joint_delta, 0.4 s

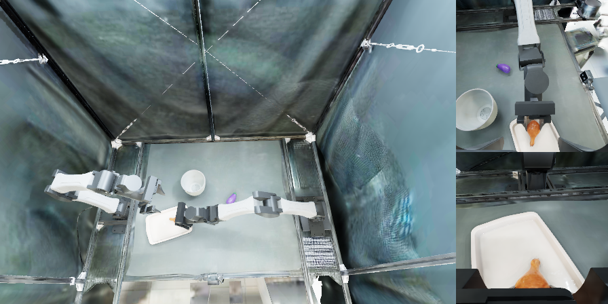R joints 0 153 118 6 7 4, -35 191 22, 5 88 -47, 100 -6 0, 41. L joints 0 63 81 -59 1 0, -23 225 281, -7 -75 -66, -100 9 1, 74. Camera -318 -75 1269, 48 2 -88, 2 -100 -1

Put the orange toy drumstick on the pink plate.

R501504505509500495459
